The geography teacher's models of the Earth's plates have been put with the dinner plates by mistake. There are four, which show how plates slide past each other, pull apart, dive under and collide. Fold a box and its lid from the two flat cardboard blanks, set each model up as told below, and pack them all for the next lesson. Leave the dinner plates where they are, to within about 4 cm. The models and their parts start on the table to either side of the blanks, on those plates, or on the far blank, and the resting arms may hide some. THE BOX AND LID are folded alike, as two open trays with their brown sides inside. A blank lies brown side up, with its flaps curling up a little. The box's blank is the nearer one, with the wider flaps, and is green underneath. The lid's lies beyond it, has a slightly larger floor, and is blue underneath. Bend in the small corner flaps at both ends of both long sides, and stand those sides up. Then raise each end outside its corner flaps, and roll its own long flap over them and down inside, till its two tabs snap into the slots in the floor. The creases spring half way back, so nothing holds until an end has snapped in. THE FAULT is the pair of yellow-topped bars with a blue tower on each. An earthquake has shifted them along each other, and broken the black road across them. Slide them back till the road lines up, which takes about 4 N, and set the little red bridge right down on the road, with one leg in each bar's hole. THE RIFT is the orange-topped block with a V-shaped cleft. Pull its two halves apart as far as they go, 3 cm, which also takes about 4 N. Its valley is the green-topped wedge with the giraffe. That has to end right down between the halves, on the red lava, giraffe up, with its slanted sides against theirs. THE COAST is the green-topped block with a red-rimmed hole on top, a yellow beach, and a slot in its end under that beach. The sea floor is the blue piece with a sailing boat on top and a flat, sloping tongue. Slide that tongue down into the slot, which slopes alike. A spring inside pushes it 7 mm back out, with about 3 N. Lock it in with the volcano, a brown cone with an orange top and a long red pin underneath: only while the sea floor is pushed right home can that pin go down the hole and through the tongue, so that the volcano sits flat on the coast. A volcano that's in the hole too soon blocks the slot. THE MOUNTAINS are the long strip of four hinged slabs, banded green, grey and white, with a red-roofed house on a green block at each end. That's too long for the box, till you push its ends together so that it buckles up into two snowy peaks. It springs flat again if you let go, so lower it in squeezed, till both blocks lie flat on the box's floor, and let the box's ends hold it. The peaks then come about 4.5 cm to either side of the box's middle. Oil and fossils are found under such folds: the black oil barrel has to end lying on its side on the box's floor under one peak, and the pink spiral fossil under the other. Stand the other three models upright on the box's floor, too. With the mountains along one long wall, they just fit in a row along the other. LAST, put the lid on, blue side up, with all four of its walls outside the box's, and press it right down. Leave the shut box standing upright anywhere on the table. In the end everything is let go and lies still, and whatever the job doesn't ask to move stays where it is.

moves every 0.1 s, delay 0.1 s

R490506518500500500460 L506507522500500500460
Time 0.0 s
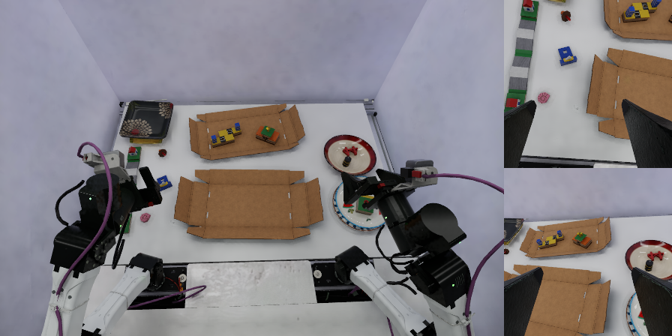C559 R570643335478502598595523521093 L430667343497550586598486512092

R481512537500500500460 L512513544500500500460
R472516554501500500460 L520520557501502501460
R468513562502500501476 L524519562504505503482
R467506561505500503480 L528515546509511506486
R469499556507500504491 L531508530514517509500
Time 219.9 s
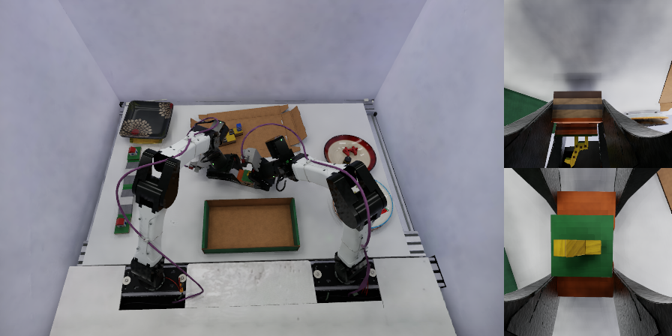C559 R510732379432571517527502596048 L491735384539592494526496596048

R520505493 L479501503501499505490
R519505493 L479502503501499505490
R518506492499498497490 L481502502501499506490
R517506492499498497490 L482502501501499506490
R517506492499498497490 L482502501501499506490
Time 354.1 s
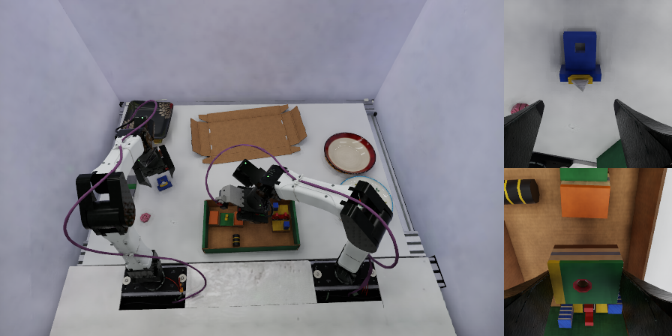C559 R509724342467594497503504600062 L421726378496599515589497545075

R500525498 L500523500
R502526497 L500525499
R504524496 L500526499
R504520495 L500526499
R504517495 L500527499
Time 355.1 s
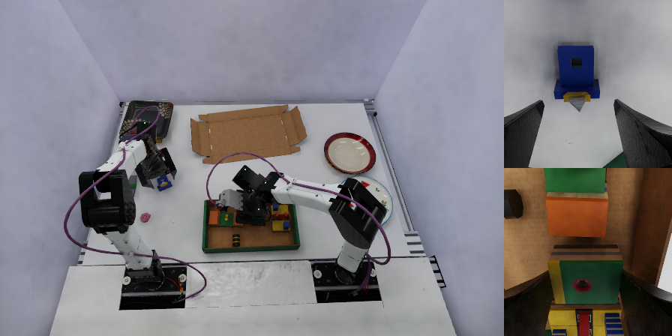C559 R507732343465594499503502600062 L421732380496598518589496545075

R506513494497499499490 L500521496497500500500
R505511494497499499490 L499519495497500500500
R506511494497499498490 L499518495497501500500
R507511493496499498490 L500518494496501500500
R507510493496499498490 L500517494496501500500
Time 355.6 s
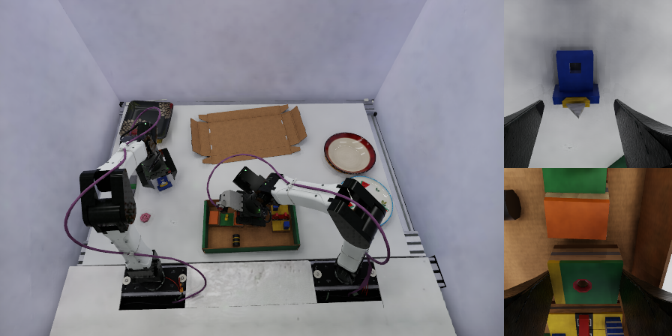C559 R507733343465594499502502600062 L421733380496598518589496545075

R507510493497499498490 L500517494496500500500
R507509494497499498490 L500517494496501500500
R507509494497499498490 L500517494496501500500
R507509494497499498490 L500517494496501500500
R507509494497500498490 L500517494496501500500
R507509494497500498490 L500517494496501500500
R507509494497500498490 L500516494496500500500
R507509494497500498490 L500511496
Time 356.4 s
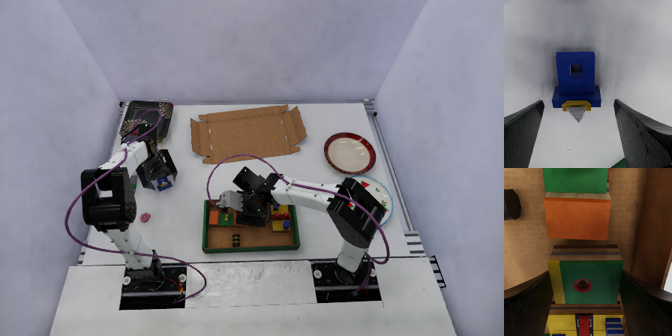C559 R507733343465594499502502600062 L421735379496599516589497545075

R506509494497500498490 L500504499
R506508495497500499490
R503504497
R503504497
R502504497
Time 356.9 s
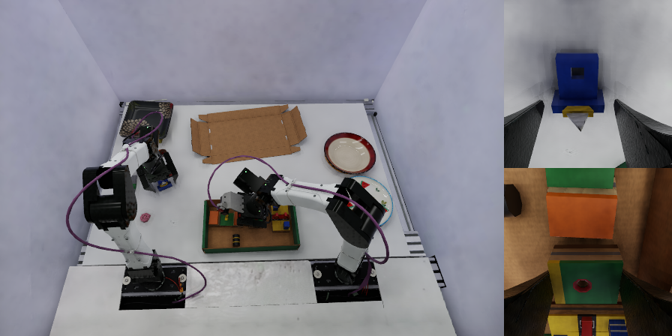C559 R508734343466594497502504600062 L421737378496599514589497545075

R502504497498500500514 L500500500500500500460
R502504497498500500512 L500500500500500500460
R502504497498500500511 L500499500501500500460
R503503498 L500499500501500500460
R502502499 L500499500500500500460
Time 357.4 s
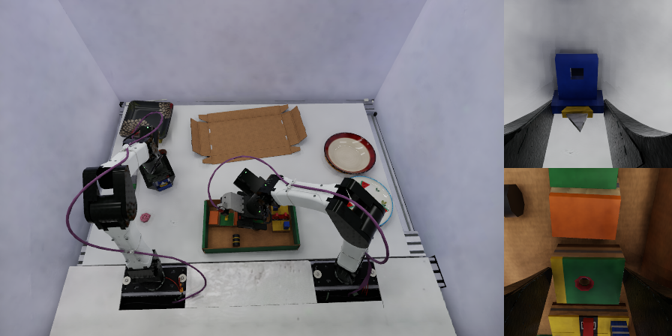C559 R508735342465594496502505600073 L421737378496599514589497545051

R502501499 L500499500500500500460
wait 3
R501496500
R501490500
R501482500
R501473500
R499464502
R497457503
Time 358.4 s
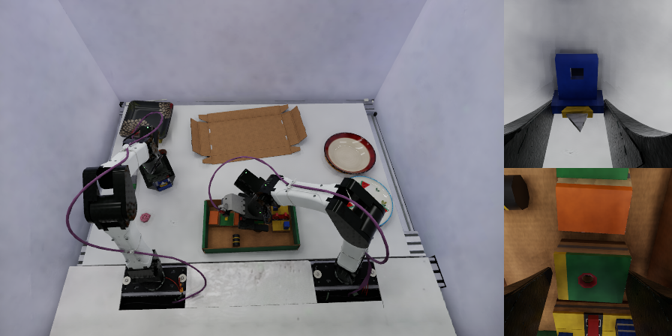C559 R510734340468595493502508600073 L421737378496599514589497545052

R496455504503500503500
R497463503503500503500
R498467502502500502500
R499470502
R498470503502500502500
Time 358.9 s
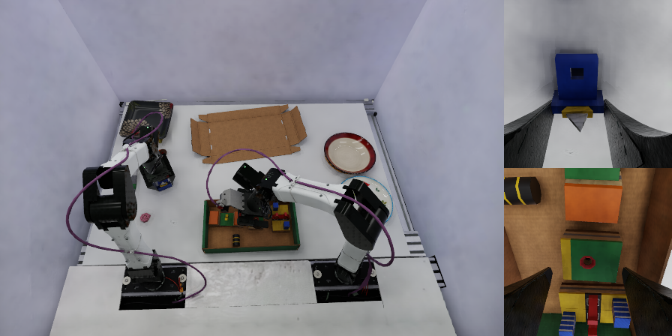C559 R509726341468595493502508600073 L421737378496599514589497545052

R497470503503500503500
R497470503503500503500
R497470503503500503500
R497469504503500504500
R497471504504500504500
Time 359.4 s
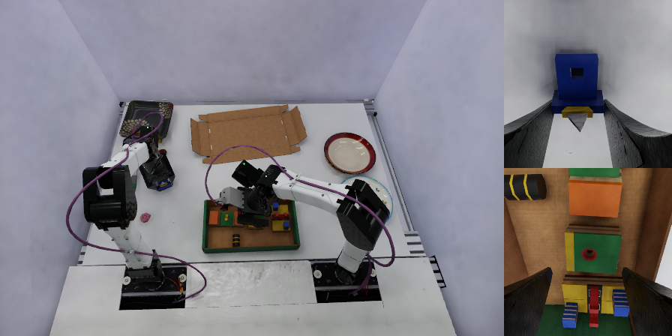C559 R509723341469595493502508600073 L421737378496599514589497545052

R497474503503500504500
R497476504503500504500
R496478504503500504500
R496479505504500504500
R496479505504500504500
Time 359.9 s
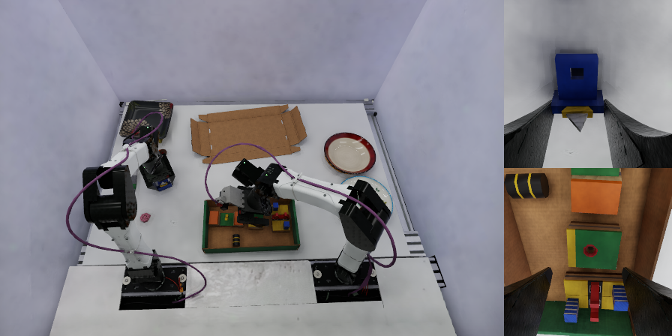C559 R510722340469595493502508600073 L421737378496599514589497545052

R496479505504500504500
R496479505504500504500
R496479505504500504500
R496479505504500504500
R496481505504500504500
R497487503503500502500
R500495502
R502502500
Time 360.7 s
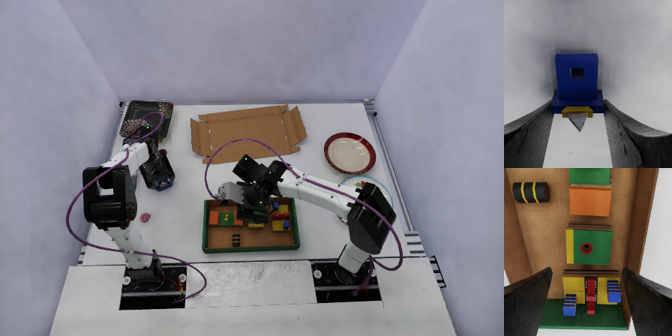C559 R508716341465593496501505600073 L421737378496599514589497545052

R502503500
R501503501
R501503501
R501503501
R501503501
R501503501
R501503501
R501503501
R501503501
R501503502
R501503501
R500503501
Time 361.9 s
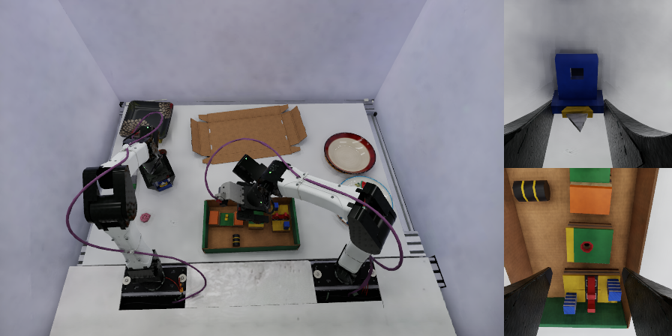C559 R508716341465594496502505600073 L421737378496599514589498545052

R500503501
R515496507499509499500 L502477499501501500490
R530490512498519498500 L505453497
R542488516498527498500 L512438493501503500490
R548488516498532497500 L518432490502504500490
R550494511497533496500 L530448476500505500490
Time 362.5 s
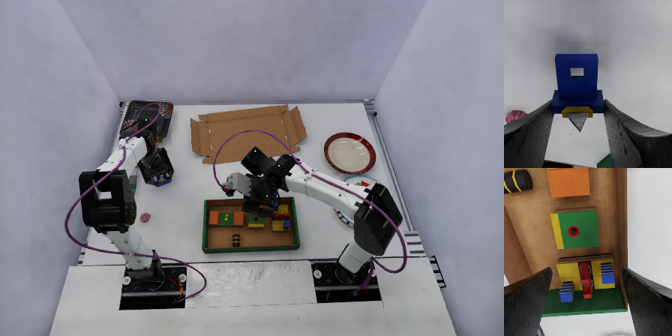C559 R517711347464593504521504598073 L424722379496598518591496542052

R551501508495534495500 L539467465496506499490
R553505508494535494500 L550486456494507499490
R553505508494535495500 L555496454494507500490
R553502509495535495500 L558503452495507500490
R554501509495534495500 L558505452495506500490
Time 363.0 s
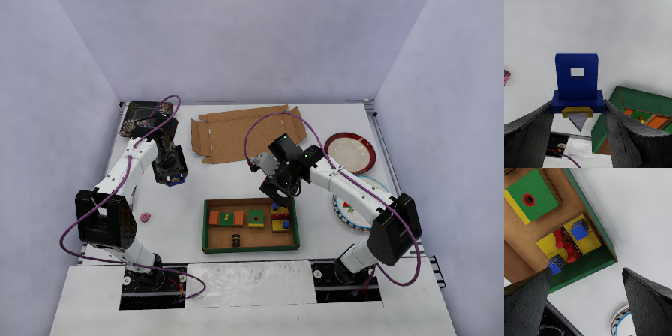C559 R535708353471594516559505581073 L445711366499599517596496528052

R554500509495534495500 L555506456497505500490
R555500509495534496500 L553506458498504501490
R556498510495534496500 L550508460498503501490
R555495511496534496500 L548508462498502501490
R554492513496534497500 L545509464498501501490
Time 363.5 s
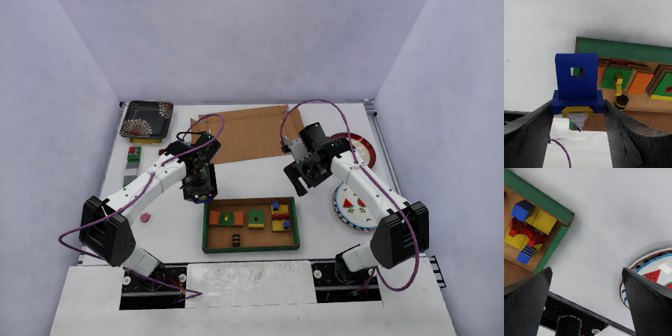C559 R556706358483596521587505549073 L470711350503599515599495512052

R552488516498533497500 L544511466498501502490
R535492512498523498500 L544512469498501502490
R519499505497514498500 L546512471498501503490
R505507499496506498500 L548511474498501502490
R500508498496503499500 L549510474499501502490
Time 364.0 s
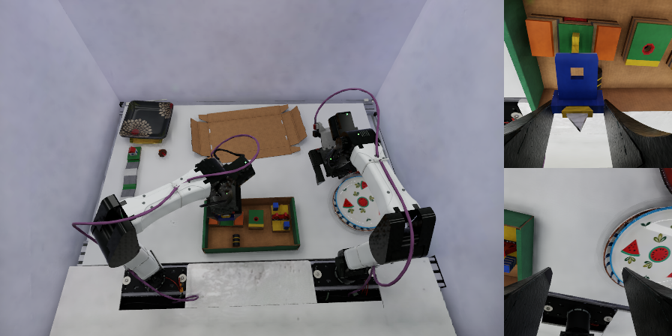C559 R568701362491596526597503524073 L490713335504599513600496503052

R500507500497502499500 L548510474499502501490
R500507500497502499500 L548510473499502502490
R500507500497502499500 L539513478499501502490
R500507500497502499500 L530516483499500502490
R500507500497502499500 L515521492500498503490
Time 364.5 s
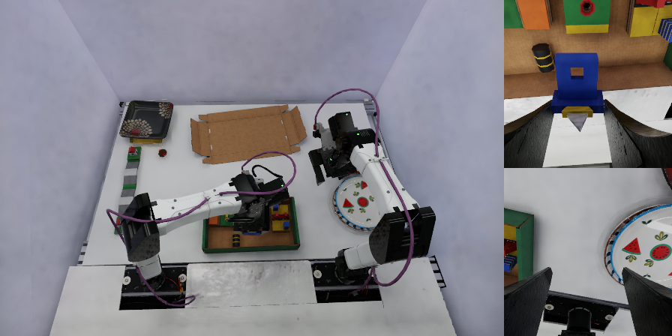C559 R569701362491596526597503523073 L508714324506599512600495495052

R500507500497502499500 L507523499500497502490
R500506500497502499500 L504524503500497502490
R500504500 L503528504
R499502500 L500533503500498502490
L499535503500498503490
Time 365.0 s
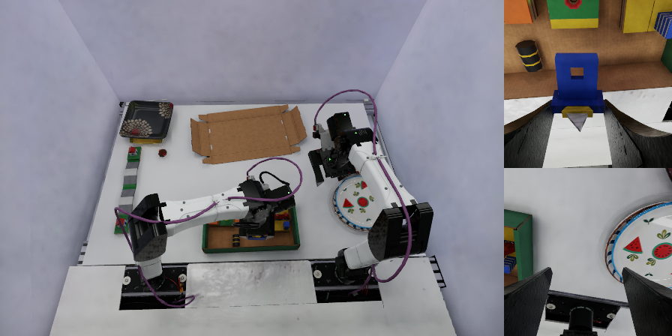C559 R569703362492597523598503521073 L510718323505599512600495496052

L500529503500498502490
L501522504
L501518504
L499516503
L498516502500498503490
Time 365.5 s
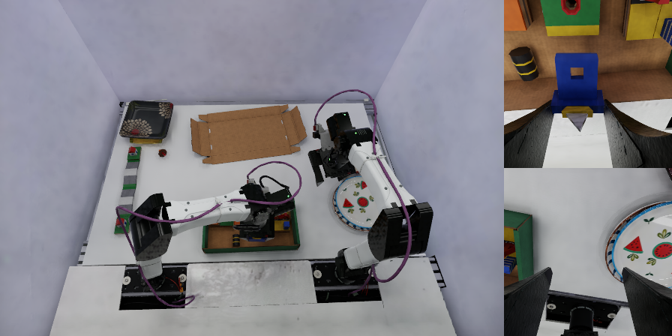C559 R568703362492597523598503521073 L510722323506599512600494496052

L497516502500498503490
L497516502500498503490
L497516502500498503490
L497516502500498503490
L497516502500499503490
L496516502500499503490
L496516502500499503490
L496516502500499504490
L496516502500499504490
L497515502500499503490
L497515502500499503490
L497515502500499503490
L497515502500499503490
L497515502500499503490
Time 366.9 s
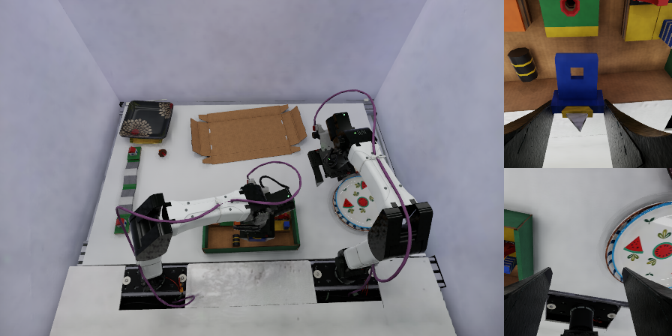C559 R568703362492597523598503521073 L510722323506599512600494496052

L497514502500499503490
L497510501
L499505501
hold
hold
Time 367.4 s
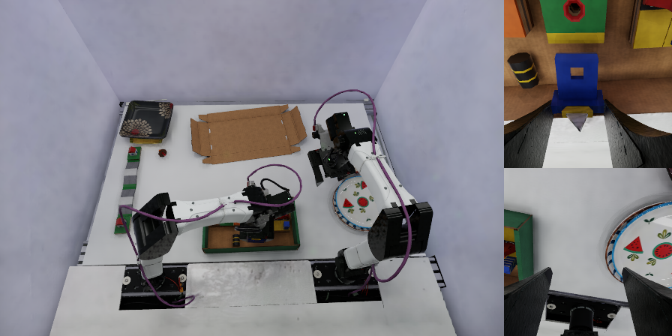C559 R568703362492597523598503521073 L510726323503599512600497496052

hold
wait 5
L500502501
L500505501
L500507501
L500509501499499500490
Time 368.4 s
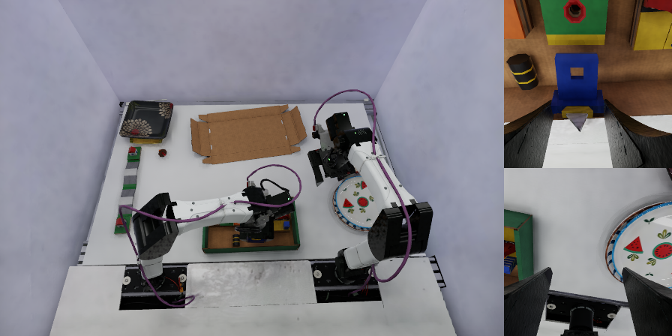C559 R568703362492597523598503521073 L509727323503599512600497497052

L501509501
L501510501
L502510500
L502510500
L502507500
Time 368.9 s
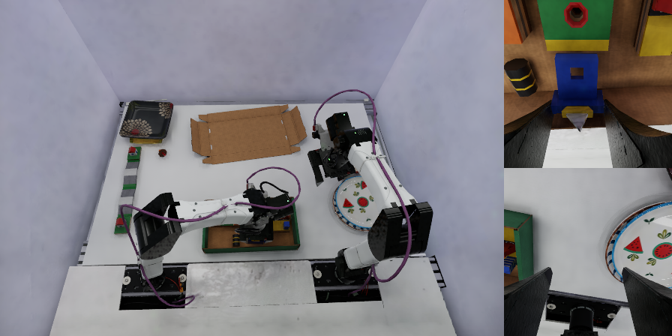C559 R568703362492597523598503521073 L509730323503599512600498497052

L502504500
L502502500
hold
hold
L501502501
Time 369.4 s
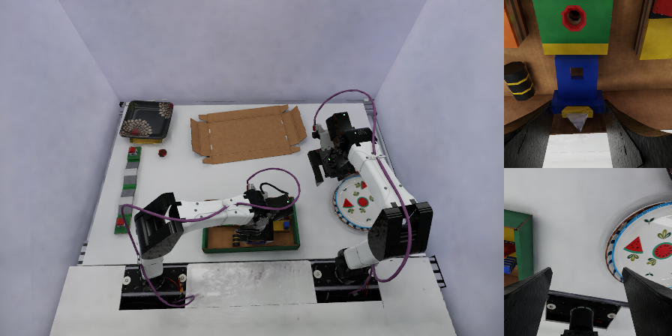C559 R568703362492597523598503521073 L509731323503599512600497497052

L501502503
L501502505
L500502506
L501501508
L501501508
L502501509
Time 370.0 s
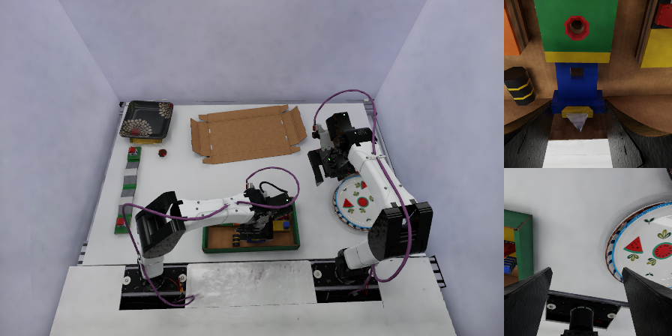C559 R568703362492597523598503521073 L509732325502599512600498499052

L502501510
L503500512
L503500513
L504500516
L504501516
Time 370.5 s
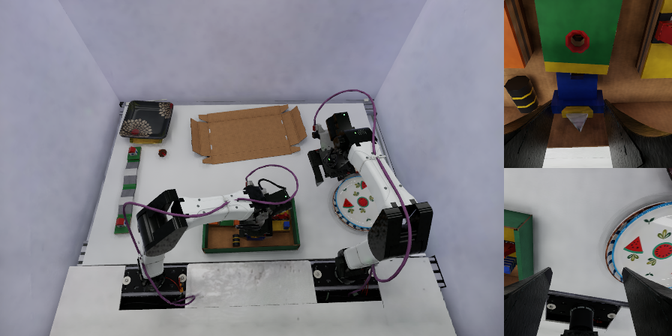C559 R568703362492597523598503521073 L509733328502599512600498499052

L504500512
L504499510
L504499510
L504499510
L504500512
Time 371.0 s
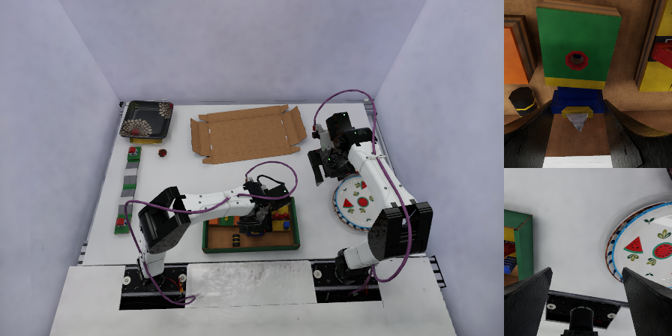C559 R568703362492597523598503521073 L509734331502599512600498499051

L505500512500501498490
L505500512
L505499509
L505499507
L505498505
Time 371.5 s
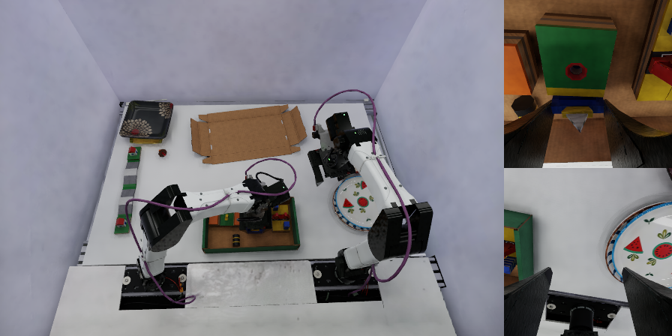C559 R568703362492597523598503521073 L509734334503599512600498499051

L505498504
L505498504
L505498504
L505498504
L505498504
L504498504
L504498502
L503497500
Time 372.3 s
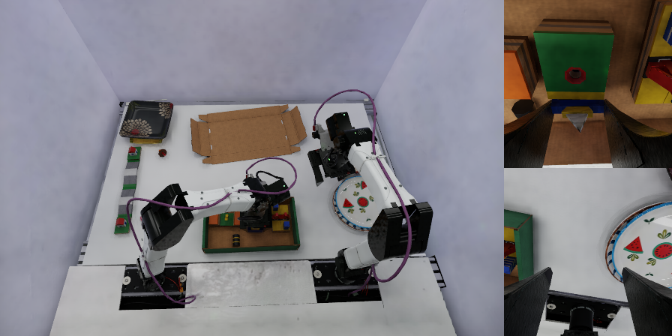C559 R568703362492597523598503521073 L509734335503599512600498498051

L503497500
L503497500
L503497500
L503497500
L503497500
L503498500
L502498500
hold
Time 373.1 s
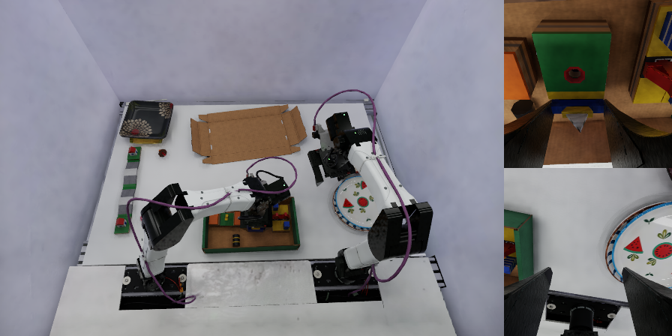C559 R568703362492597523598503521073 L509734335503599512600497498051

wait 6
L501499499500500500514
L501499499500500500512
L500499499500500500511
L499501499
L498501498
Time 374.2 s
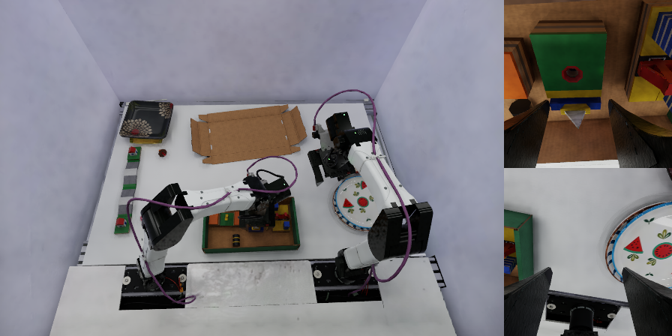C559 R568703362492597523598503521073 L510733335504599512600496498063

L498502498
L498501498
L498502498
L498496499
L498491499
L498483498
L495477497
L493470496
L492464495
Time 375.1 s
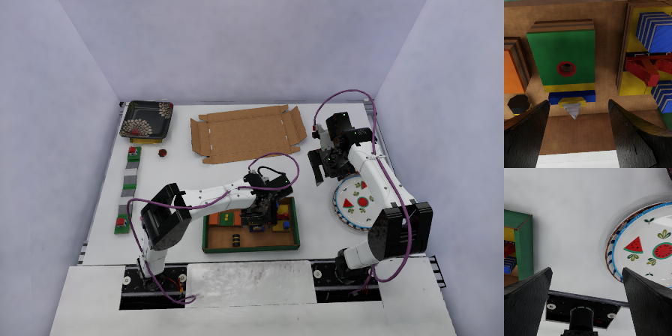C559 R568703362492597523598503521073 L512729336506599513600494498063

L490458494
L488455493
L475465502502497504500
L462476511504494505500
L452486521507492506500
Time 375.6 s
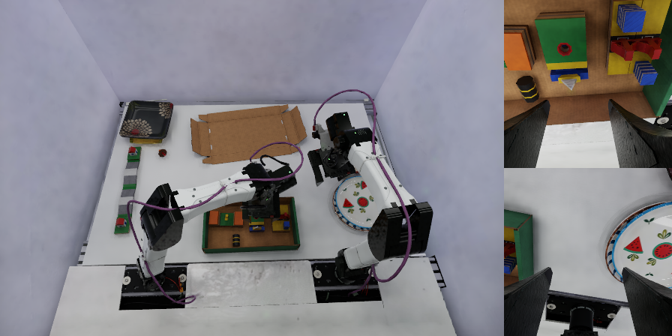C559 R568703362492597523598503521073 L513718337507599513600494499063

L456492519507493507500
L455497520508493508500
L456498521508493508500
L452499524509492508500
L461496521509494505500
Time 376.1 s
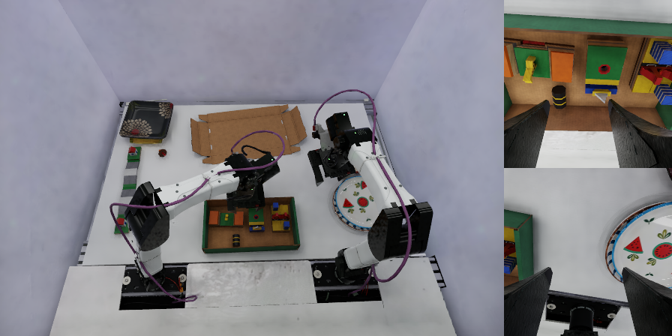C559 R568703362492597523598503521073 L498716347499598519599499510063

L461495525511493505500
L462496525512494505500
L458497528512492506500
L464497523510494505500
L462496526511493506500
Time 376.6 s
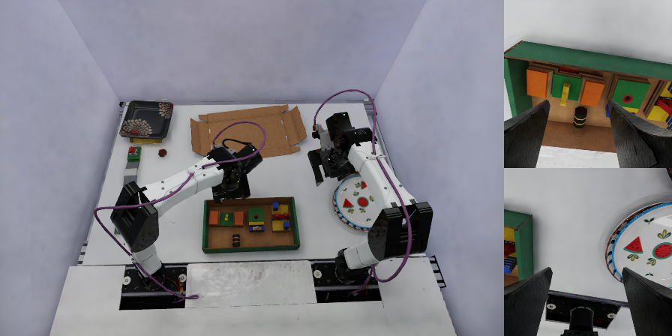C559 R568703362492597523598503521073 L485715357493596527598501521063

L462496526511493506500
L457497528512492507500
L464497522510494506500
L462496524511493506500
L462496525511494506500
